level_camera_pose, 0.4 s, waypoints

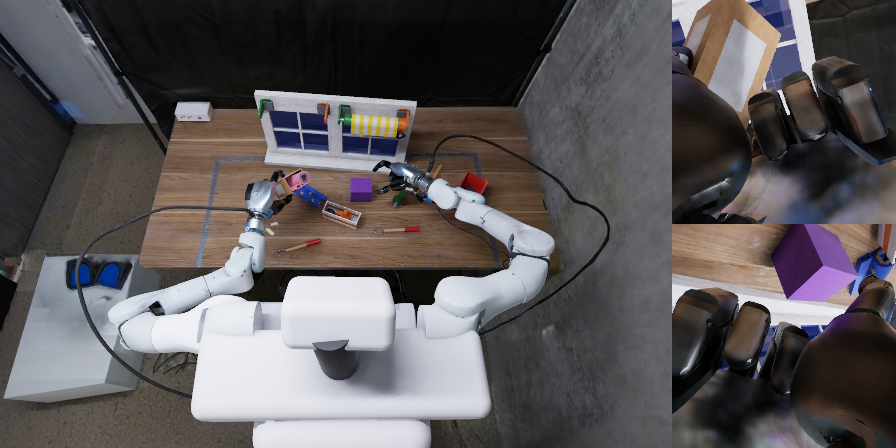R 131 1196 782, -71 70 -1, 1 -1 -100, 82, tips -33 -116 246, -32 -213 246, -5 -142 145, 20 -138 143, 37 -147 131. L -183 1095 703, 34 69 64, -39 -52 76, 51, tips -46 137 233, -48 202 231, -20 155 132, 0 156 130, 15 166 116. Camera 1308, -1 89 46, 100 2 0
R533799446429570499501499400082t500500500i500500500m500500500r500500500l500500500 L454774426534569564461448576051t500500500i500500500m500500500r500500500l500500500

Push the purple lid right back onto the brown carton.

R531806449429570500499500400084t500499500 L454771424537565566459447574030t500499500
